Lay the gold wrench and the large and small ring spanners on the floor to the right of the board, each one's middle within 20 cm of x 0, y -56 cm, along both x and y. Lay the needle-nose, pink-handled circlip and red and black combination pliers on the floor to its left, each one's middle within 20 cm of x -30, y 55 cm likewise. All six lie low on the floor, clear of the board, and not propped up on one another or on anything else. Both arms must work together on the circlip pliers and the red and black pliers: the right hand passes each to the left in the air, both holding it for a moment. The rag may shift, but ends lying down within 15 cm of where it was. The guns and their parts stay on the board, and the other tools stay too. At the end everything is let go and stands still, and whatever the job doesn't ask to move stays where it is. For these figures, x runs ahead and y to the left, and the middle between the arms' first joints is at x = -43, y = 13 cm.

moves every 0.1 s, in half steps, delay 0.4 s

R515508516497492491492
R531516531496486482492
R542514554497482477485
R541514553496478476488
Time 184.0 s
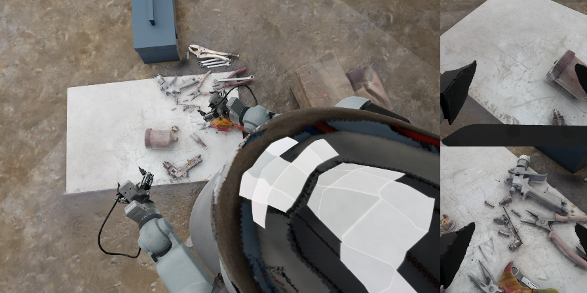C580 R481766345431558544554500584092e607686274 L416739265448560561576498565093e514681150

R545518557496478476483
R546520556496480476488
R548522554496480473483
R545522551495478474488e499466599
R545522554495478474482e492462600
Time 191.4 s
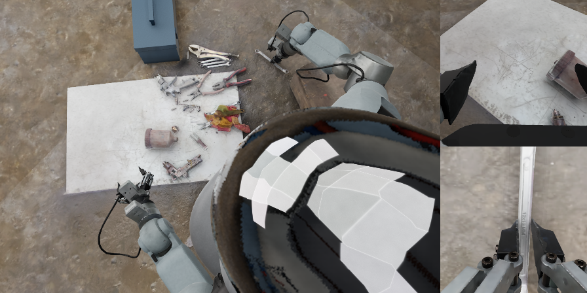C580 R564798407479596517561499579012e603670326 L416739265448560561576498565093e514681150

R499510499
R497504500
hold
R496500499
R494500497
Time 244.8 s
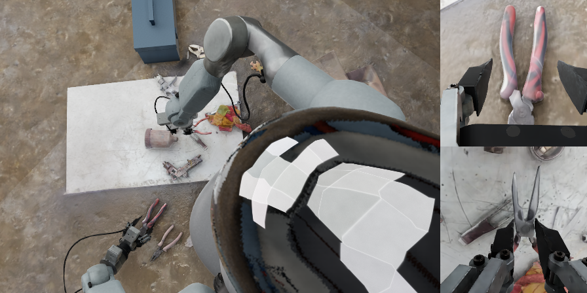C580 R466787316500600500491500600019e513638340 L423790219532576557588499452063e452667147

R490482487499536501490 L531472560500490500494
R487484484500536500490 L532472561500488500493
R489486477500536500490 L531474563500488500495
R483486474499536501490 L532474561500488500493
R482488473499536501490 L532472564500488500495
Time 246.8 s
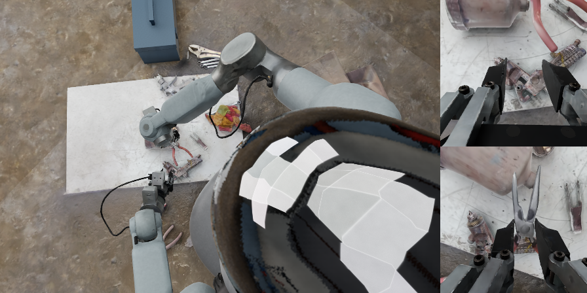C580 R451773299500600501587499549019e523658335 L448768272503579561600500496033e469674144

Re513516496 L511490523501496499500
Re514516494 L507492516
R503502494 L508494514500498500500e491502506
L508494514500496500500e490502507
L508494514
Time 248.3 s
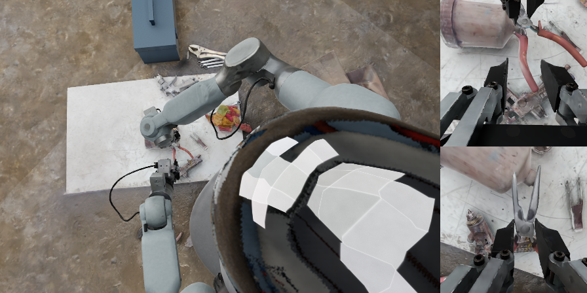C580 R451773299500600501588499548019e526662334 L452764281499579561600500502031e471680150

L501524518500502500500
L498532521499504501500
L496530518499504501500
L497524517
L497518508500502500500e481500513
L499516507e480498511
L494516506499504501500
L497514506
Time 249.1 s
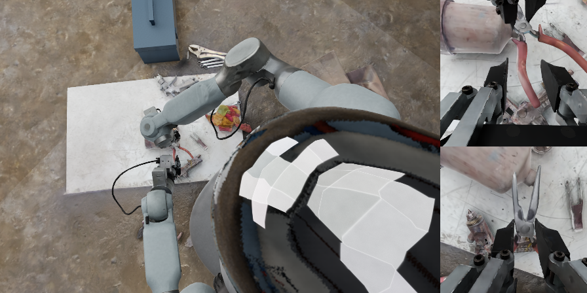C580 R451773299500600501588499548019e526662334 L453769286500579561600500500031e471682155

L497512508
L500514508
L499512507500502500500
L497508503500502500469
L497504500500502500469
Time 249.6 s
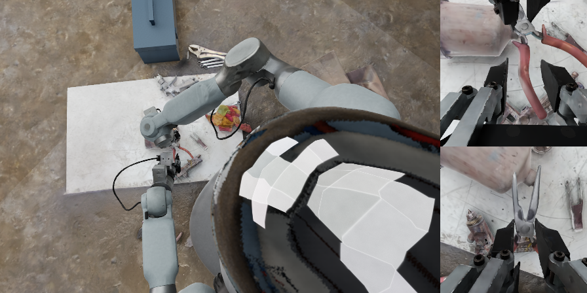C580 R451773299500600501588499548019e526662334 L452773288501579561600500498031e468683158

L500500500500500500478
L497500500501500501489
L499500501501500501488
L500500500500500500488
hold
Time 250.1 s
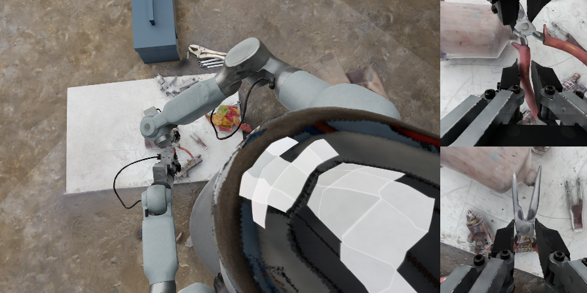C580 R451773299500600501588499548019e526662334 L452775289502579561600499497012e467683160

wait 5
R500500500499500501514
R500500500499500501513
R501500501500500500511
hold
hold
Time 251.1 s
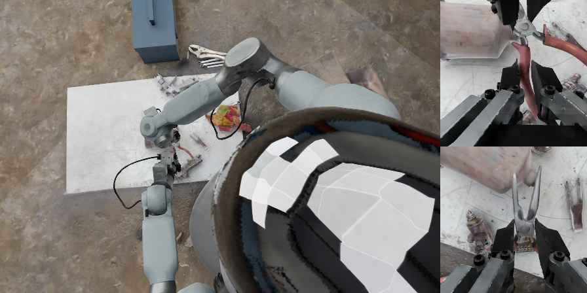C580 R451773299500600500588500548020e526662334 L452775289502579561600500497012e467683159

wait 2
R500478500
R500456500
R513460516500490503500
R531476531501480504500
R549498541503476503500 L500500477
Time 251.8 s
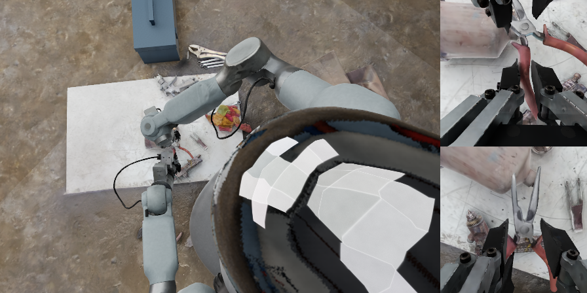C580 R452772298501600500587499548031e528661336 L452775289502579561600500497012e467683159

R552508539501472504500 L500502455
R553512540501472504500 L499506436
R555512542501472504500e559490529 L499502434e491464448
R553512540501472504500e561492525 L501502432e491460448
R555514536500474503500 L502502431
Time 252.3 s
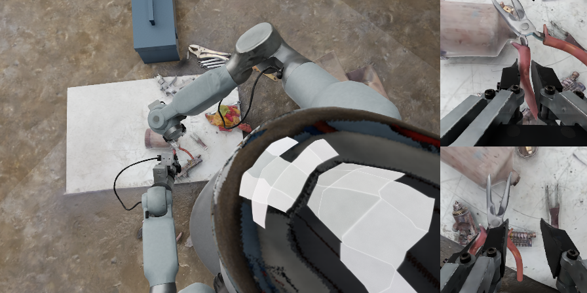C580 R460768305498600501578502563031e536657343 L453775285502579561600500497012e467681156

R555514536501474504500 L505502431
R555514539501474504500 L499502431
R556512540503472503500 L499502431
R555512542503472503500 L501502432
R555512539500474503500 L501502432
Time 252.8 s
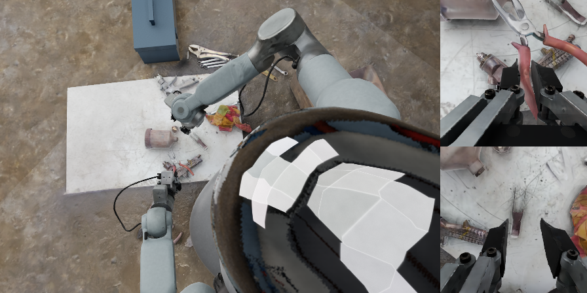C580 R473771316493600501559503581031e550652350 L453776268502579561600499497012e467672143

R556512543500474503500 L499502431
R556512543503474503500e528456520 L501504429
R558512542503474503500e522454520 L501504429
R555512542503472503500 L501504429
R556514546503474503500 L498506429
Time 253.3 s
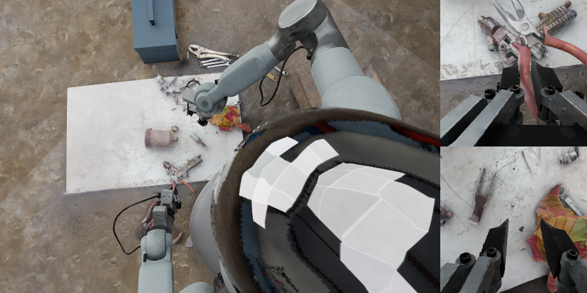C580 R486775325489599500538504592031e561647355 L454776252502579561600499497012e466663134

R556514543501474504500 L499508428
R556512546501474504500e520464511 L498510426
R556512546501474501500e513464510 L498510426
R555512547503474503500 L498510426499498501490
R555516547503476503500 L501512426
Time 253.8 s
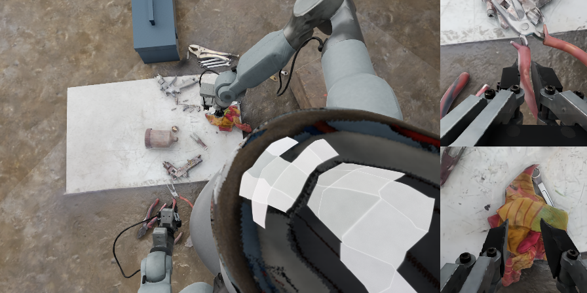C580 R500778336485599498510504599031e569637359 L454777233502579561600500497012e465651126

R559518546503474503500 L502514425
R553522546503474503500 L499514425
R555526547503474503500 L496514425
R549528544503474503496 L496514425
R549532541503478503500 L496516425e510486490
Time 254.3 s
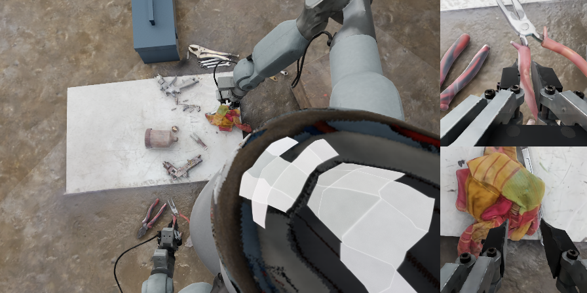C580 R514782345482598495484502599031e574631360 L455779216502579562600500498012e465643122

R529520524501488501500 L496518425e511490492
R517508509 L498518426
L499518425
L501518424
L504518424
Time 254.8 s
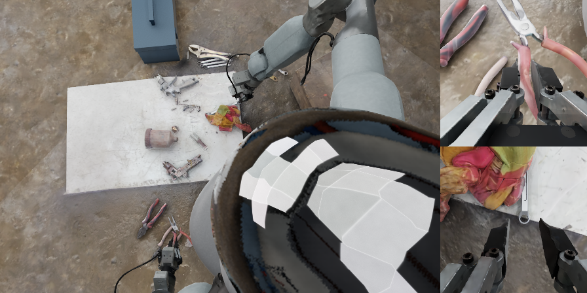C580 R525788355481598493465500594028e575631360 L455782198501579562600500498012e465639120

L504518424499498499490
L502518425
L501518424
L501518424
L502518422e530514496
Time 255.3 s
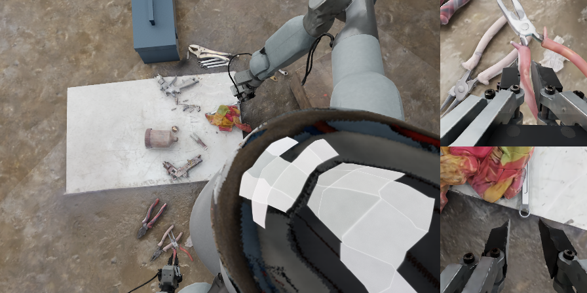C580 R525788354480598492464500593028e575631360 L455785181501578562600500498012e468639119

L501520424e534520497
L495520426
L493514450
L492522466
L499530473
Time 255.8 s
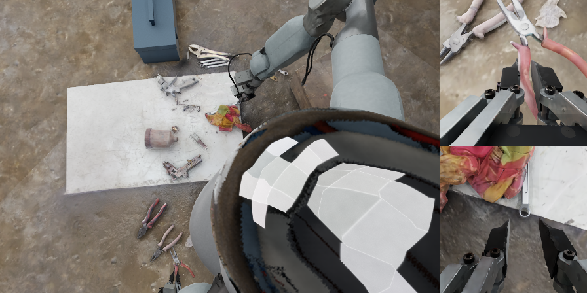C580 R525788355480598492464500593028e575631360 L457790164502578562600499498012e472643119

L500532469e530540513
L497520475e524526507
L489518486
L490518493
L493518496e527528513
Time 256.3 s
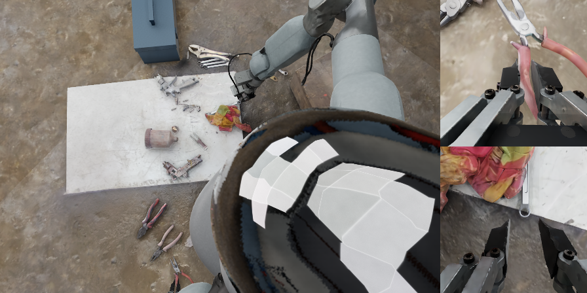C580 R525788355480598492464500593028e575631360 L457796155502579562600499498012e478650121

L490514496e523524512
L490514496
L492514494
L490514496
L492510497
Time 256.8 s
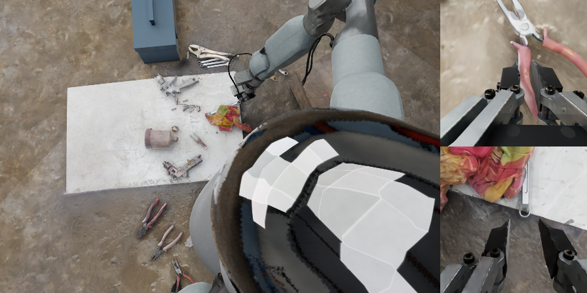C580 R525788355480598492464500593028e575631360 L457800154502579561600499498012e486657124

L493504499
L494500497
L497500497
hold
hold
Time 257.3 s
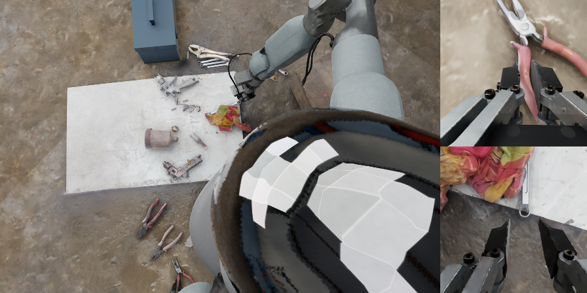C580 R525788355480598492464500593028e575631360 L457803153502580560600499499012e493664128

R499518501 L499500499500500500516
R499536504 L499500499500500500516
R503542503 L500500500500500500514
R504536504 L500500500500500500506
R503530503501498499500
R501520501
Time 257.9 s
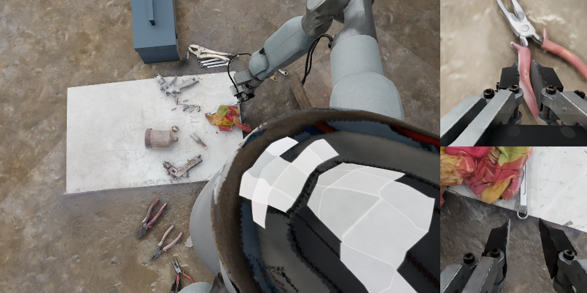C580 R524792355480598492464500593028e573633360 L456803153501580560600499499021e493664128

R500516500
R501516499
R501516496
R501516499
R500516500
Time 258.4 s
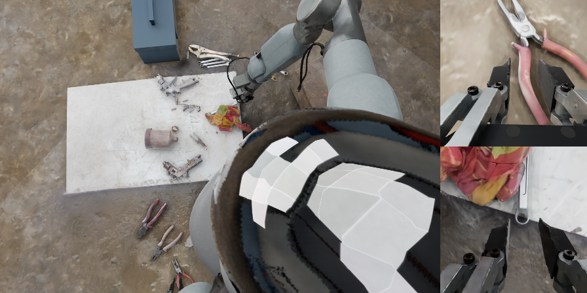C580 R524798356481598493463500593028e569639358 L456803153501580560600499499027e493664128

R501514499
R500508497500502500472
R501504499500502500472
R501502499500500500482
R501502499500500500485
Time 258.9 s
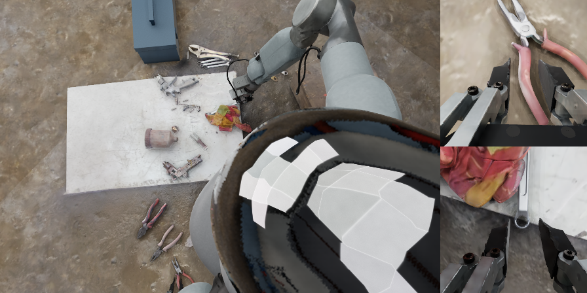C580 R524802356481598493463500593028e568642357 L456803153501580560600499499027e493664128

R501502499500500500485
R501502499500500500485
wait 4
R503498517
R504496538
R512484552500506500490
R516474554500512500490
R529462547501522501490
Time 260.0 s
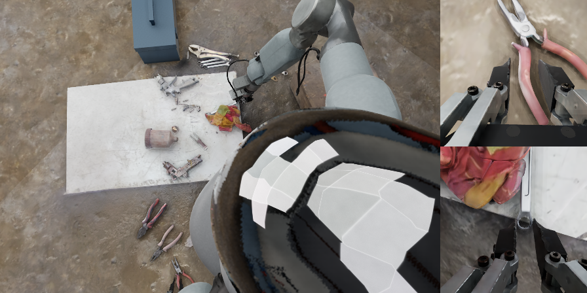C580 R524802356481598492463500593015e568641357 L456803153501580560600499499027e493664128

R535452539501526501490
R546462533500528500490
R546474536500528500490
R552488539500528500490
R556496543500528500490e548500489
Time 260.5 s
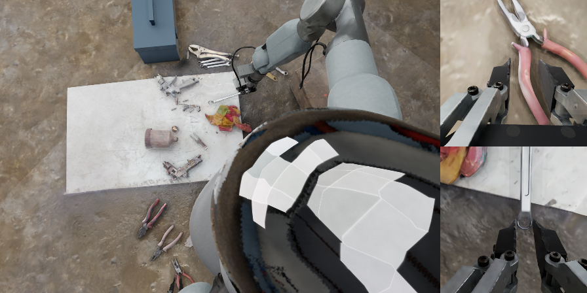C580 R531795367480598495476500597015e574637358 L456803153501580560600499499027e493664128

R559500543500526500490e547504488
R562500546500528500490
R560500544500528500490
R560500544501526499490
R560500544501526499490
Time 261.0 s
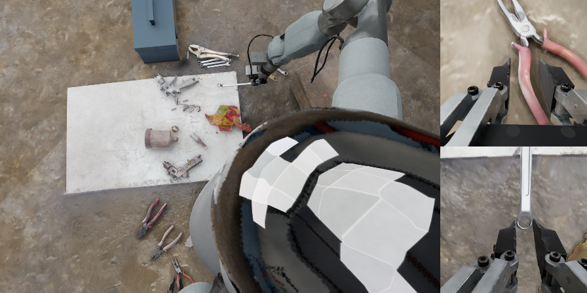C580 R544792377479598500501500600015e586634357 L456803153501580560600499499027e493664128

R559500543501526501490
R562500546501528501490
R565500546501528499490
R560500547501526499490
R560500544500526500490
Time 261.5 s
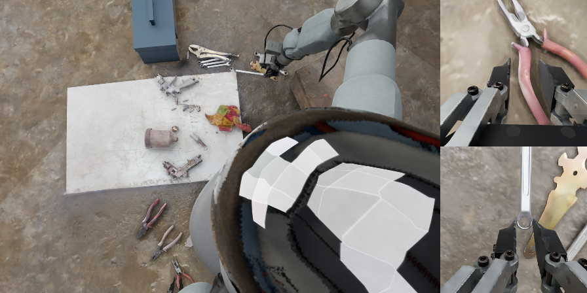C580 R559792388479598505525500597015e592634355 L456803153501580560600499499027e493664128

R565500546501526499490e520514486
R565500546501526499490e519516487
R538498530500518500490
R532508524501512499490
R525518520500514500490
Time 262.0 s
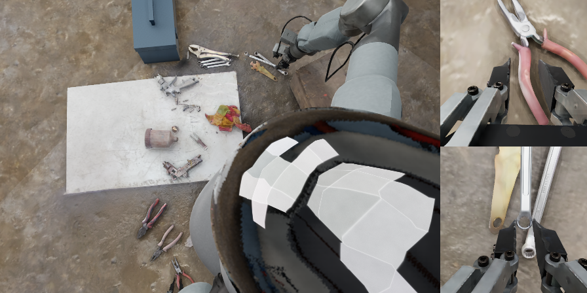C580 R574793398481598510548500588016e595637353 L456803153501580560600499499027e493664128

R531520520500514500490
R520512517501510499490
R513514510
R503518506
R501520501
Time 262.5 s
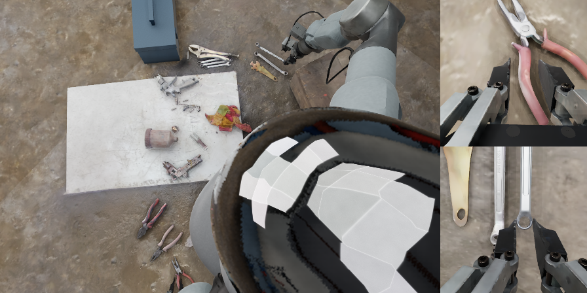C580 R582795404483598512560501580016e595642351 L456803153501580560600499499027e493664128

R504516504
R504512504
R504512504
R501514504
R501510501
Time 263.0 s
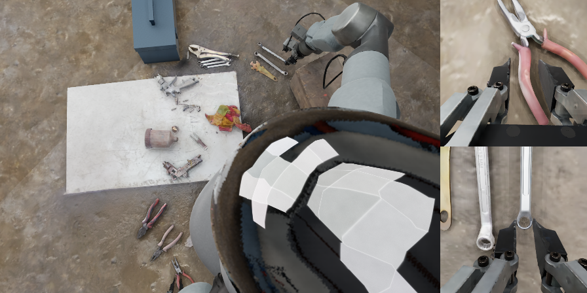C580 R584800405484598513562500579016e593648350 L456803153501580560600499499027e493664128

R500504503
hold
hold
hold
hold
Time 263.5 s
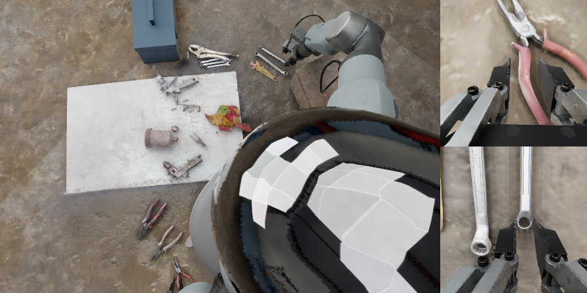C580 R584803406484598513562499579016e591652348 L456803153501580560600499499027e493664128

hold
R501500501500500500516
R501500501500500500516
R500500500500500500513
R499500499499500501505
hold
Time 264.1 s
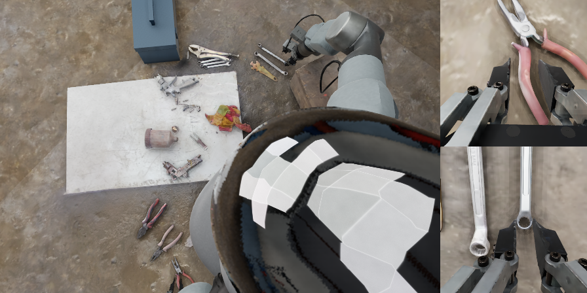C580 R584803406484598513562500579016e591652348 L456803153501580560600499499027e493664128

hold
hold
R501484499 L500484500
R501468499 L500468500
R500452503 L497454497
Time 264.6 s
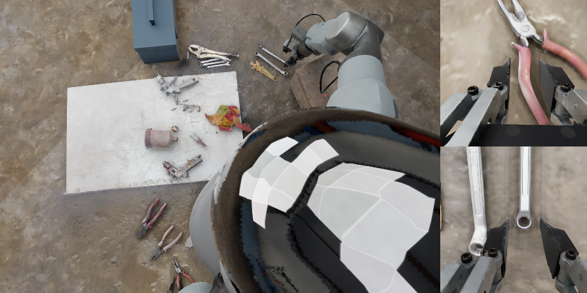C580 R584802406483598513562500579029e591651348 L456803153501580560600499499027e494663127

R496448499 L496446501
R493446496 L497444503
R494446494 L497444506
R496448496 L497446506
R496452496 L497450503
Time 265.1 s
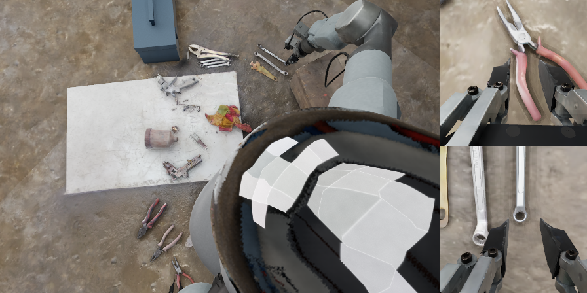C580 R585794407484598513562500578029e596642351 L456795153501580560600499500027e496656122

R494472497 L497470503e513478490
R496492499 L497490503e510496499
hold
hold
hold
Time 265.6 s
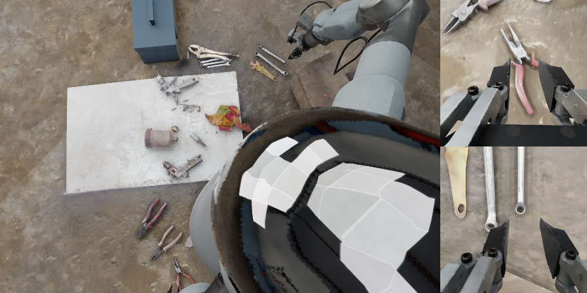C580 R584782406483598513562500578029e603631352 L456783153501580560600499499027e498645116

hold
hold
hold
hold
hold
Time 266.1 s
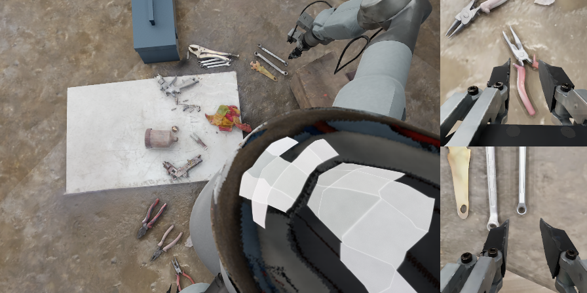C580 R584783406483598513562500578029e603630352 L456783153501580561600499499027e499645116

hold
hold
hold
hold
hold
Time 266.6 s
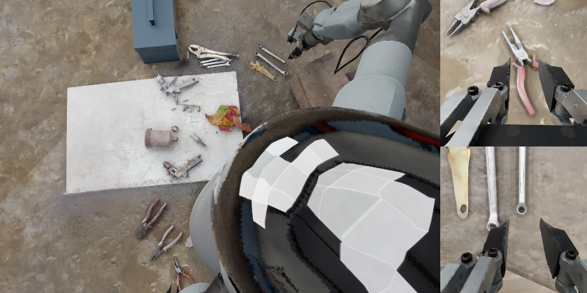C580 R584783406483598513562500578029e603630352 L456783153501580560600499499027e499645116

hold
hold
hold
hold
hold
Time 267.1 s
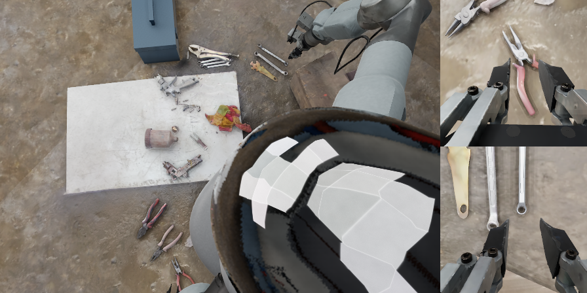C580 R584783406483598513562500579029e603630352 L456783153501580560600499499027e499645116

done
